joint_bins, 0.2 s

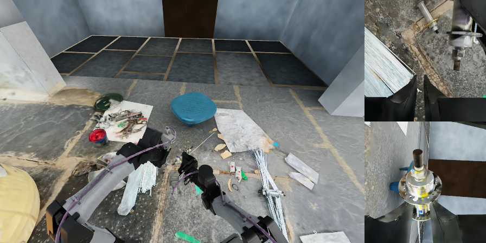R joints 28 76 29 40 -17 -91, 357 -45 219, 71 70 -12, 10 6 99, 22. L joints -29 88 85 -49 6 7, 325 52 225, 47 -39 -79, -63 -78 1, 8. Camera -44 -53 876, 70 2 -71, 3 -100 0

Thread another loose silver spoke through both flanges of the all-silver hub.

128 128 128 128 128 128 0 138 132 124 132 131 133 23
